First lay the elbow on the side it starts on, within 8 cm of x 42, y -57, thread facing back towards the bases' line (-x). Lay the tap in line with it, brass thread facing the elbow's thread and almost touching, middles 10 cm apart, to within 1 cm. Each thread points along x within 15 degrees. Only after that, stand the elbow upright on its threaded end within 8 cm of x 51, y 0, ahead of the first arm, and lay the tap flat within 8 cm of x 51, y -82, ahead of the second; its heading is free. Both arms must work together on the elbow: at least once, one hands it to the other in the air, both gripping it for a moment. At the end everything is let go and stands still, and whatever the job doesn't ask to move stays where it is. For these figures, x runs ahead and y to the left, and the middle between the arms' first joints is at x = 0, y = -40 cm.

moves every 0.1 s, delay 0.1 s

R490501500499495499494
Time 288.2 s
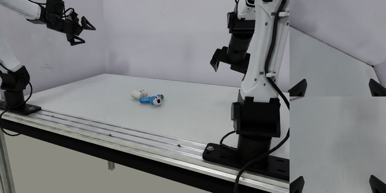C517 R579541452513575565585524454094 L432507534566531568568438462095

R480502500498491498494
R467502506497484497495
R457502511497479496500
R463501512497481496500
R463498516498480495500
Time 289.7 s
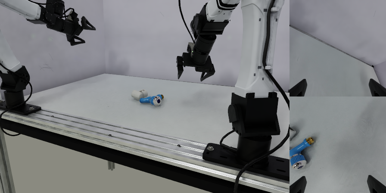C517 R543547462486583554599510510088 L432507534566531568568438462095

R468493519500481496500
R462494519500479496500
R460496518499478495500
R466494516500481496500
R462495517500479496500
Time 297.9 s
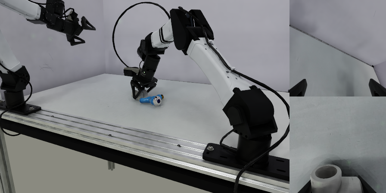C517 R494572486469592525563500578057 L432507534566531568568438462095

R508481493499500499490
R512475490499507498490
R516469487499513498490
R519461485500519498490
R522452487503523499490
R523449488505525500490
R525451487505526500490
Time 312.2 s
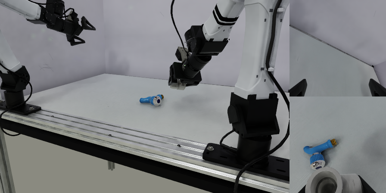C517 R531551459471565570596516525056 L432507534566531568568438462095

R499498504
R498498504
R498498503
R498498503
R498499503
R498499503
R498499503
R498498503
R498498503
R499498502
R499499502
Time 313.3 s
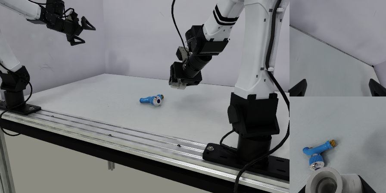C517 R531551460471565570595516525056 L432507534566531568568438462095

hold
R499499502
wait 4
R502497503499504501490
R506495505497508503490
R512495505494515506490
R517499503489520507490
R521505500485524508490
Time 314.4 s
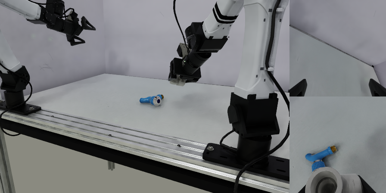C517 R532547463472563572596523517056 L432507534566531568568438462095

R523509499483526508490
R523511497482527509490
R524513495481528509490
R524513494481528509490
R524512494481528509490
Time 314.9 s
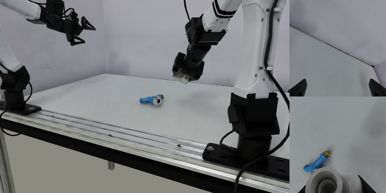C517 R537546466483571568592536486056 L432507534566531568568438462095

R524512494482528508490
R524513493481528508490
R524515492481528508490
R524515492481528508490
R524516491481528508490
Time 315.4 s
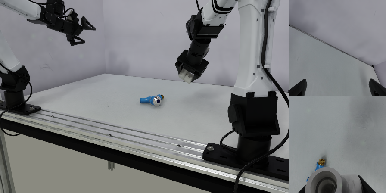C517 R544547469492580559576543451056 L432507534566531568568438462095

R523517490481528508490
R521517489481527509490
R521518488480527509490
R519519487480527509490
R516519487480526510490
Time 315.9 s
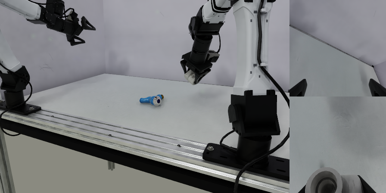C517 R549549471496587549553543427056 L432507534566531568568438462095

R514521485480525510490
R512521484479525511490
R511521484479525511490
R510521484479525511490
R509521483479525511490
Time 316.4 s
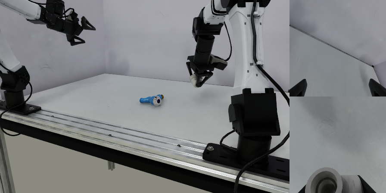C517 R554554474496593536524536410056 L432507534566531568568438462095

R508522481479525511490
R507522481478526511490
R506522480478526512490
R505521480478526512490
R504522478478525512490
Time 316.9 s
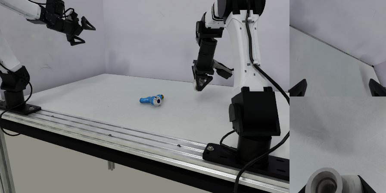C517 R557560476490597522488521403056 L432507534566531568568438462095

R503521478477525512490
R501521478477525512490
R500519478478523511490
R499518476479521510490
R499519476483515507490
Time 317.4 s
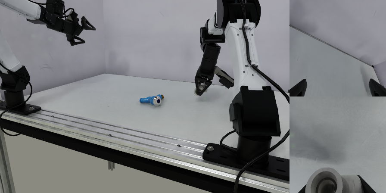C517 R559565477483598513463506407056 L432507534566531568568438462095

R498519478486509505490
R498519479488505503490
R498517480490502502490
R499517480490501501490
R499517480491501501490
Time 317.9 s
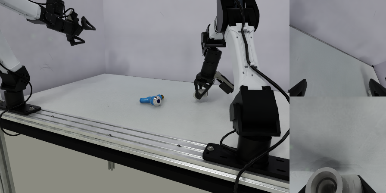C517 R559569477480597510456500410056 L432507534566531568568438462095

R499519478490501501490
R499520476489501501490
R499517475489500500490
R498513474489500499490
R498511474489500499490
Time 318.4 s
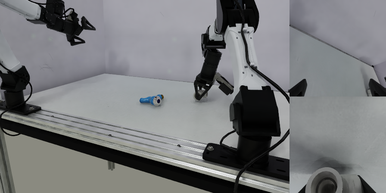C517 R559570478480597511456501410056 L432507534566531568568438462095

R498511474489500499490
R498511474489499500490
R498511474489499500490
R498511474489499500490
R498511474489499500490
R498511474489499499490
R498510475489500500490
R498508478491500500490
R499505483493500499490
R499505484493499499490
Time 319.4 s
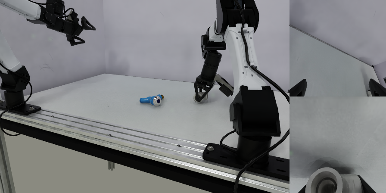C517 R559572475480598507456497410056 L432507534566531568568438462095

R499504486494499499490
R499504486494499499490
R499504487494500499490
R499504487494500499490
R499503487494500499490
R499504487494499499490
R499504487494499499490
R499503487495499499490
R499503487495500499490
R499503487495500499490
R499503487495500499490
R499503488495499499490
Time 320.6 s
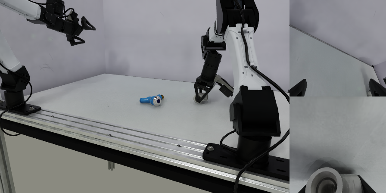C517 R559572474480598506456496410056 L432507534566531568568438462095

R499502489495499499490
R499502489495499499490
R499502490496499499490
R499502490496500499490
R499502490496500499490
R499502489495499499490
R499502489495499499490
R499502490495499499490
R499502490496499499490
R499502491496500499490
R499502491496500499490
R499502490496499499490
R499501495498500500490
R500501500500500500490
R500501499500500500532
R499501499500500500532
R499501499500500500530
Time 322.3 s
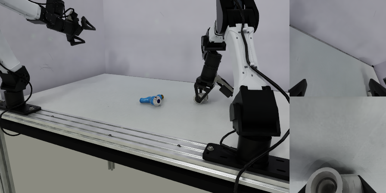C517 R559572474480598507456497410085 L432507534566531568568438462095

R499501498
R499502496
R499501496
R499502496
R499488496
R499475496500500500500
R492459493500498499500
R486444492501496498500
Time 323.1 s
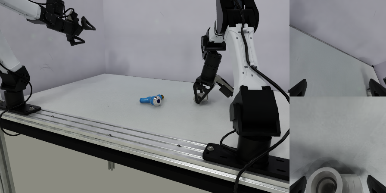C517 R558572473480598505456495410087 L432507534566531568568438462095

R481438493504489496500
R479439493507483493500
R474448491507477491475
R472457490507474490475
R472463491507473490483
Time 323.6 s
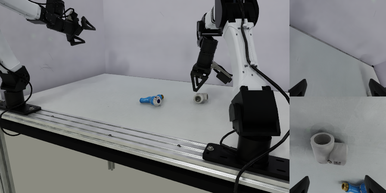C517 R551557472483598507470502404063 L432507534566531568568438462095

R472465492507472490500
R472466494509472490500
R470466496509472490500
R469468498510472489500
R468470499511472489500
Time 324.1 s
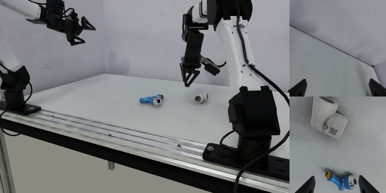C517 R538553470489599508505509401062 L432507534566531568568438462095

R468474502511472489500
R468476504512472490500
R468480508512473490500
R468485511512473491500
R477486512511480493500
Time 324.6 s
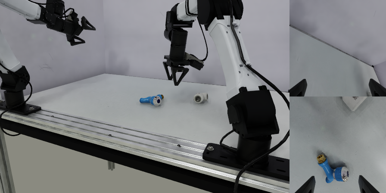C517 R527551469494599512534513407062 L432507534566531568568438462095

R479490513510481493500
R482494513509483492500
R481496513508482492500
R484498511507486493500
R486501510505490495500
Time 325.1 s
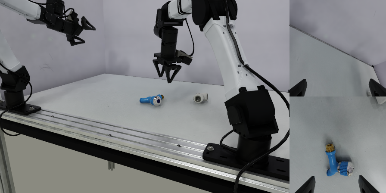C517 R519550471496598518553518417062 L432507534566531568568438462095

R490501510504493496500
R491501511504495496500
R490501511504495496500
R489500510503495496500
R490498508503496497500
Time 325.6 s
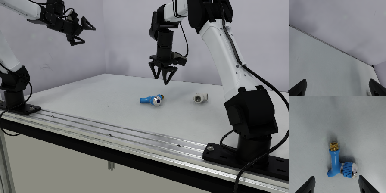C517 R517552473496598519556517419062 L432507534566531568568438462095

R495497504502497497500
R500498498500497497500
R501498497500498497500
R501498497500498497500
R500498498500498497500
R500498497500498497500
R500498497500498498500
R500498498500498497500
R500498497500498497500
R500498498500498497500
R500498498500498497500
R500498498500498497500
R501498498500498497500
R500498498500498498500
R500498498500498498500
R500497499
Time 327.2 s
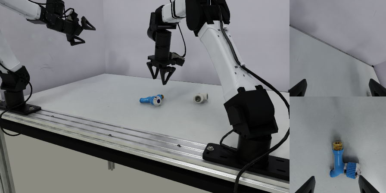C517 R516552474496598519558517420062 L432507534566531568568438462095

R500497499
R497505500501498498500
R495513503502499499500
R494525505
R494537506
R494542507
R495543509501499498500
R496534508
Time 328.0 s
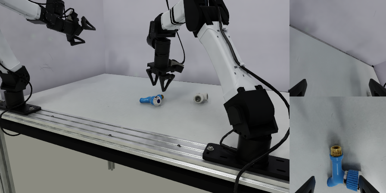C517 R515563475496598518558517420062 L432507534566531568568438462095

R496528508
R498523506
R498520504
R499520503500499498500
R500520501
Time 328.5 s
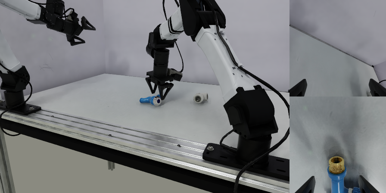C517 R515570476496598519558518420062 L432507534566531568569438462095

R500519501
R500513501
R500505502
R499500503
R499500503
R499501503
R499500503
R499501503
R499501503
R499501503
R499500503
R499501503
R500501503
R499501502
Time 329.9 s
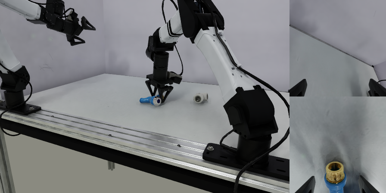C517 R515572477497598518558517420062 L432507534566531568569438462095

R499501502
R500501502
R499501502
R499501502502499498460
R499501502502499498460
R500501502502499498460
R500501502501499498473
R500501502501499498473
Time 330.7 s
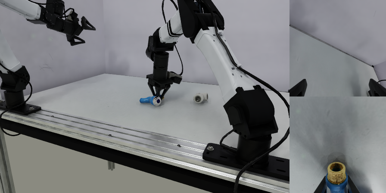C517 R515572477496598518558517420027 L432507534566531568569438462095

R500501502501499498473
R499488502502499499490
R499476502503499499490
R504467490501494499490
R508460478499489499490
R511452469500482500490
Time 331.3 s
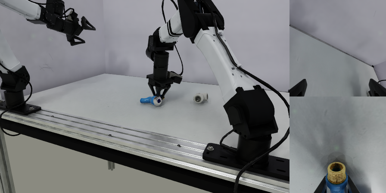C517 R516571475498599516561514422027 L432507534566531568569438462095

R512445462502477501490
R507451468503479503490
R505463477503483503490
R504476486502488503490
R505487487501491502490
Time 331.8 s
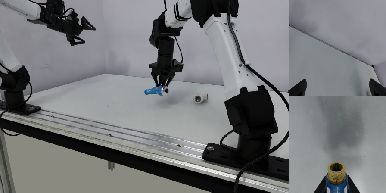C517 R518558465494598517576515437027 L432507534566531568569438462095

R505488488500493502490
R504484492502495503490
R500479499504497503490
R499479503505499503490
R499481503505499503490
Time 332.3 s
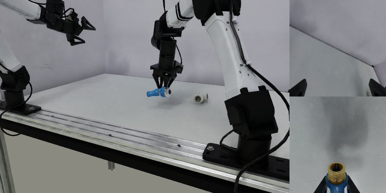C517 R519559462494599514579513441027 L432507534566531568569438462095

R499482503505500503490
R499482503505500503490
R499482503504500503490
R499482503505500503490
R499482503505500503490
R499482503505500503490
R499482503505500503490
R499482503505500503490
R499483502504500503490
R499488501503500502490
R500496500
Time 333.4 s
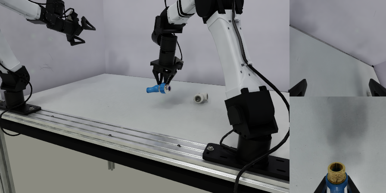C517 R518554463492598519579518442027 L432507534566531568569438462095

R501503500
R501504499
R501505499
R501505499
R501505500
R501504500
R501504500
R501504500
R501504500
R509504494499498501490
R518503488499496502490
R531503484499494502490
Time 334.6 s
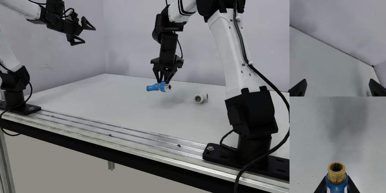C517 R520555461492598517580517442027 L432507534566531568569438462095

R539499486500492502490
R539497491502491502490
R538501495502490501490
R534505496501489501490
R529506497500489501490
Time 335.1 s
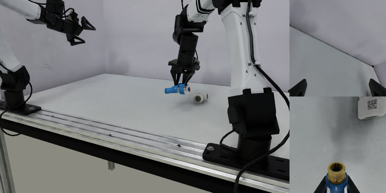C517 R537555457490598516583517446027 L432507534566531568569438462095

R523506498500490501490
R514503498500492501490
R510502498500494501490
R508502499500495501490
R509503498500497501490
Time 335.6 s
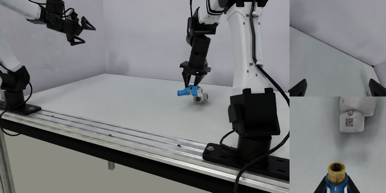C517 R545557457488598515586518453027 L432507534566531568569438462095

R510503498
R509503498
R507502499
R507502499
R504502499
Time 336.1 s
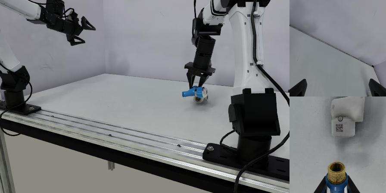C517 R549558457488598515587518453027 L432507534566531568569438462095

R502501499
R499500500499499500490
R498500500
hold
hold
R498499500
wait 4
R498499501
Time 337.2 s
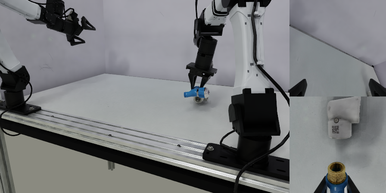C517 R550558456488598514587517453027 L432507534566531568569438462095

R498499502
R499500502
hold
R499502501
R498502501
R500506505
R502511509501499500490
R504521507499500500490
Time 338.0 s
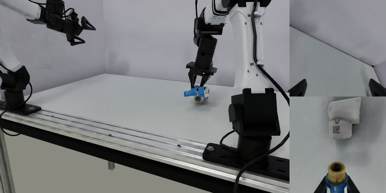C517 R550557457488598515587518454027 L432507534566531568569438462095

R503533502
R503539501
R503540499
R504538498
R503530499
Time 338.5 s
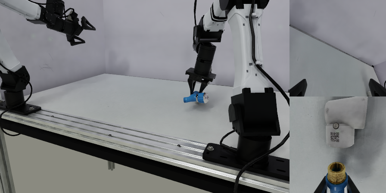C517 R550565458488598514587517454027 L432507534566531568569438462095

R504526499
R503524498
R503526496497500500490
R504526494497500500490
R502519495
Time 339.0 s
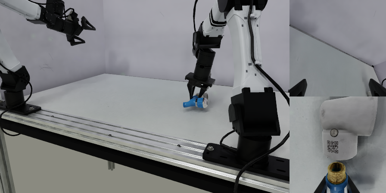C517 R550569460488598515588518455027 L432507534566531568569438462095

R501511497499501500490
R501508497
R501508497
R501508497
R501508497
R501508497
R501508497
R501508496
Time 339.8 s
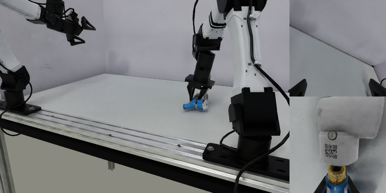C517 R550571460488598516588518455027 L432507534566531568569438462095

R501506497
R501505498
R501505497
R501505497
R501505497
R501505497
R501505497
R501505497
R501504498
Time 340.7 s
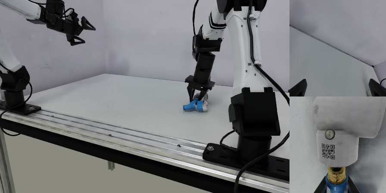C517 R550571459488598515588518455027 L432507534566531568569438462095

R501503499
R501503499
R501502499
R501502499
R501502499
R501502499
R501502499
R501502499
R501502499
R501502499
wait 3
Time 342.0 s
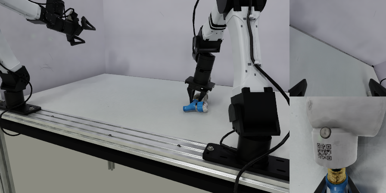C517 R550572459488598515587517455027 L432507534566531568569438462095

hold
R500500500500500500527
R500500500500500500527
R500500500500500500526
hold
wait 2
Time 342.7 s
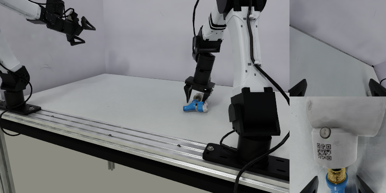C517 R550572458488598514587517454053 L432507534566531568569438462095

hold
R502489500
R504477501501500500500
R504475498506501495500
R503473498512501489500
R502468501518501484512
R503466504523502480512
R501465512526501478508
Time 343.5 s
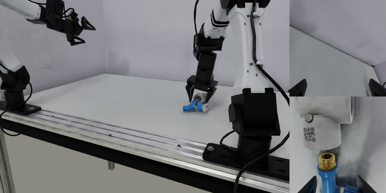C517 R552568455500597523588511454064 L432507534566531568569438462095

R502466515527502477500
R505466518527503477500
R506464520528504477500
R505466521526503479500
R504467521524503481500
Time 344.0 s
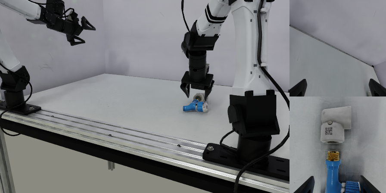C517 R552563456520588543590501456065 L432507534566531568569438462095

R504471520519503487500
R504474517514502491500
R503477513510502495500
R502479510508501496500
R501480508507501496500
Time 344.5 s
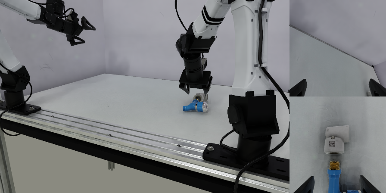C517 R553561459528581551589498455065 L432507534566531568569438462095

R500481508507500497500
R500481508507500497500
R499481508507500497500
R499481508506500497500
R500481507506500497500
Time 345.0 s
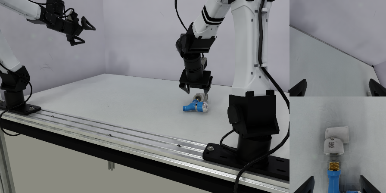C517 R553561460528581551589498455065 L432507534566531568569438462095

R500481507506500497500
R500481507506500497500
R499481507506500497500
R499481507506500497500
R499482507506500498500
R498482507506500498500
R498482507506500498500
R498482507506500498500
R497483507506499499500
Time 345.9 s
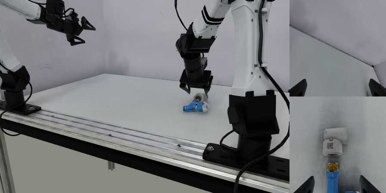C517 R554560460530581551589497454065 L432507534566531568569438462095

R497483507506499499500
R497483507506499499500
R497483507506499499500
R497484507505499499500
R497484506505499499500
R497484506505499499500
R497484506505499499500
R497484506505499499500
R497484506505499499500
R497485506505499499500
R498488506504499499500
R499493505
R500496504
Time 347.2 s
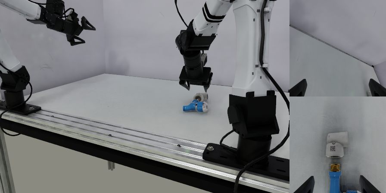C517 R553557461529578555589498454065 L432507534566531568569438462095

R499497504
R499497504
R500497504
R499497504
R499497504
R499497504
R499497504
R499497504
R499497503
R499497503
R500505509502500500500
R500513514503500501500
R503523524503500501500
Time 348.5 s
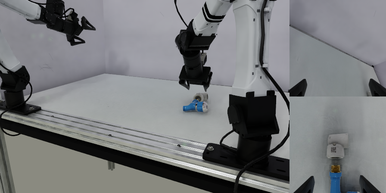C517 R553556462529577557589500455065 L432507534566531568569438462095

R506533527
R507533524500499501500
R509527522
R510519521
R508518520
